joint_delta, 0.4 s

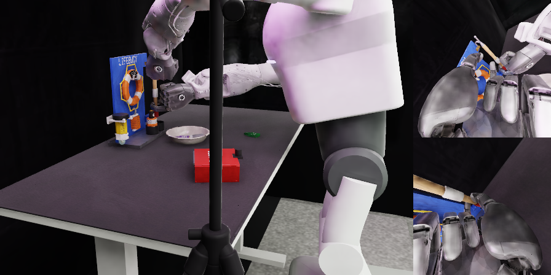R joints 39 -23 44 72 113 -8 9, 609 -119 101, 94 -29 -17, -30 -95 -3, 9, tips -44 -87 190, -44 -106 193, -28 -78 95, -8 -81 90, 11 -88 80. L joints 106 -32 -26 84 57 -25 -25, 544 -23 261, 31 -95 -1, -14 -3 -99, 26, tips -49 81 190, -47 116 190, -28 84 91, -7 86 85, 10 93 75. Camera -27 1183 391, 30 -91 -28, -95 -31 0

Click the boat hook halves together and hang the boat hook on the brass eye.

R496501500525501513521491t499501500i500500500 L500500500500500500500503t500500500i500500500m500500500
